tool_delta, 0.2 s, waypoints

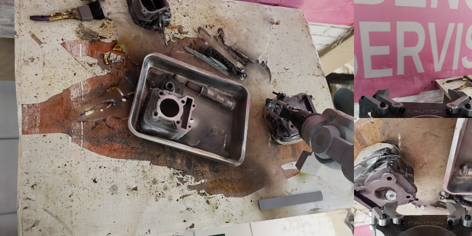R 578 727 399, 15 75 64, -98 3 19, 87. L -349 594 226, 15 25 96, 99 -1 -16, 101. Camera 847, 33 86 38, 93 -36 0

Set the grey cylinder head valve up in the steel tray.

R496479498496508484505
